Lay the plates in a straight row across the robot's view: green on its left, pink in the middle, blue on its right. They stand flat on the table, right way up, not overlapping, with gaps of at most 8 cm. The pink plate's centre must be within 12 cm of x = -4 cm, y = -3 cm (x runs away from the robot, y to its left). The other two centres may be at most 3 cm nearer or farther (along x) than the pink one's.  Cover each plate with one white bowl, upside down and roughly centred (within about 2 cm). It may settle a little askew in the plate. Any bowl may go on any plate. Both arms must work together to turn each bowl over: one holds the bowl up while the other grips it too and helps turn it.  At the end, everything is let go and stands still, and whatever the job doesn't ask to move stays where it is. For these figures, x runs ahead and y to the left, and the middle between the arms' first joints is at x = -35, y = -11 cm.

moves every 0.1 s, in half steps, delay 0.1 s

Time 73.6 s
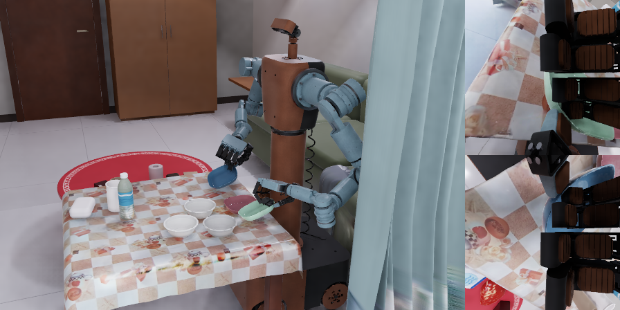C520 R495699744478597509562507578000e510652861 L533699645482597483414493550000e617662639

R495570507502482505500 L506566500
R503562514502494505500 L518560498
R512558513 L518556498
R510554512 L516552497
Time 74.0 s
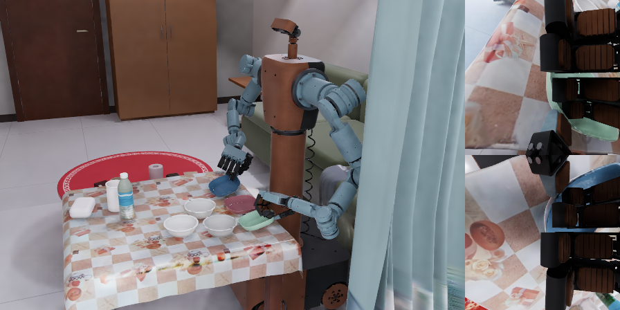C520 R496712745475597507555508583000e499651857 L535713645481597482414492550000e615663638

R508536507 L511536498
R505522504 L506522500
R504500501500500500524 L504498501500502500524
R503482499500500500524 L501480503500502500524
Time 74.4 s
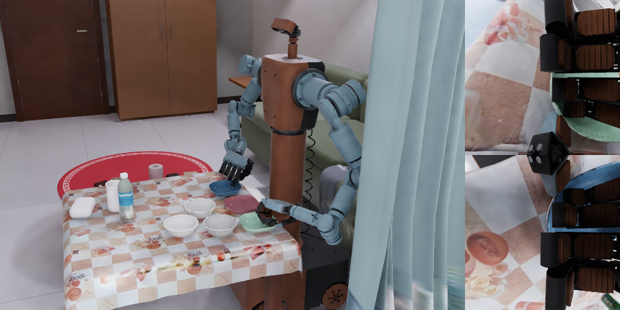C520 R498718746475597507554508584008e499652855 L537719645482597483414492550008e613663638

R503484499500500500516 L501486503498500499516
R500496500
hold
hold
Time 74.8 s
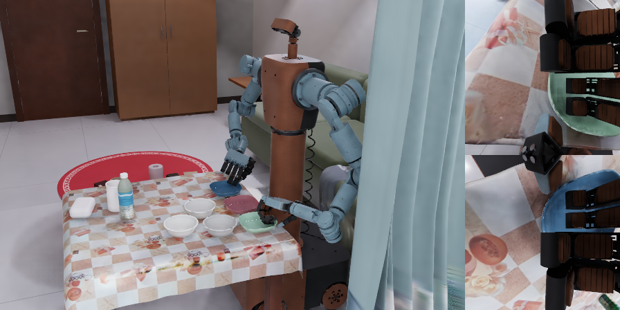C520 R499716746475597507554508584022e500652856 L537717645482597482414493551023e615663638

hold
R500476500 L500488500
R500450500 L500474500
R495428492504494525522 L492450497
R489418483507488551522 L485430494497502501500
